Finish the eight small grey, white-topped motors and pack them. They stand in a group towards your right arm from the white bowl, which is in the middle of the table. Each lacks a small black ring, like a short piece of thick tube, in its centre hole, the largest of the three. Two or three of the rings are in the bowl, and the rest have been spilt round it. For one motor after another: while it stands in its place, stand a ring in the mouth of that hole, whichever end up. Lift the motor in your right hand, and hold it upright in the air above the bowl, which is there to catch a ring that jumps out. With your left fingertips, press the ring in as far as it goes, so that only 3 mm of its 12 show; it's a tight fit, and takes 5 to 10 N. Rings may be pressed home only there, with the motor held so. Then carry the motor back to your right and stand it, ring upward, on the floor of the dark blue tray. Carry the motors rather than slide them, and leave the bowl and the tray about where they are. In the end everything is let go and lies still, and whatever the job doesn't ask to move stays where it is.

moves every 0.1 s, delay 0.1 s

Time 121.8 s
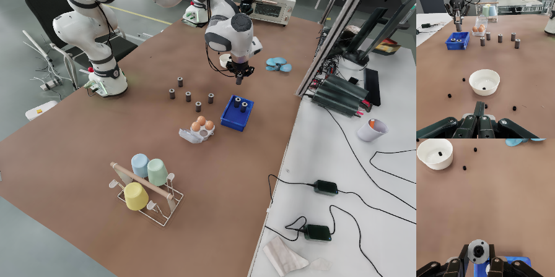C555 R555654450522588542592496462030e432548432 L568645598470549418407504537000e495537654

R493536450506498503490 L492508509504499504500
R494543457506498503490 L493508508503499504500
R494552472506497503490 L493507508503499504500
R494559484506497503490 L493507508503499504500
R493558493505497503490 L493507508503499504500
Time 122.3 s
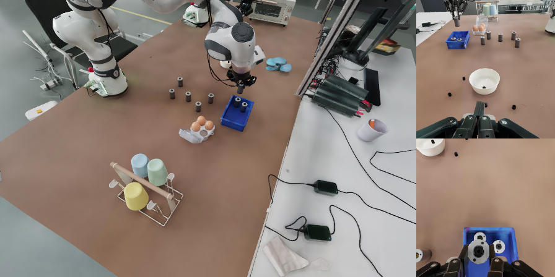C555 R555655433522588542591496460030e431551427 L568645599470549418407504536000e494537654

R493554496505497503490 L493507508503499504500
R493547495504497502490 L494507509503499504500
R493541495503497502490 L494505507502499503500
R493538495503497502490 L496501503
R493537495503497502490 L496499501
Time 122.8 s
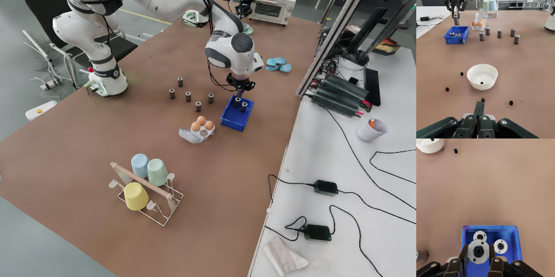C555 R555660433522587544592498460030e433554425 L567647601470551420407502536000e494537655

R493537495503497502490 L497499501
R492537495503497502490 L497499501
R492538495503497502490 L497499501
R493536496503498502490 L497499501
R494532497502498502490 L497499501
